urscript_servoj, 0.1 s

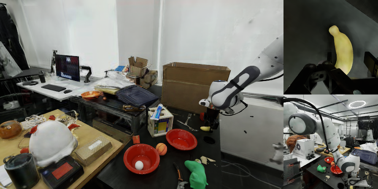R joints -42 69 12 -85 -23 151 -68, 565 -328 20, 0 0 -100, -77 64 0, 60. Camera 333 520 563, 69 -63 -36, -67 -74 1
servoj([-0.7250, 1.1986, 0.2029, -1.4830, -0.3984, 2.6420, -1.1867])
rq_move(80)

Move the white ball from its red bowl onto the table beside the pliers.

servoj([-0.7271, 1.1886, 0.2050, -1.4942, -0.4001, 2.6387, -1.1813])
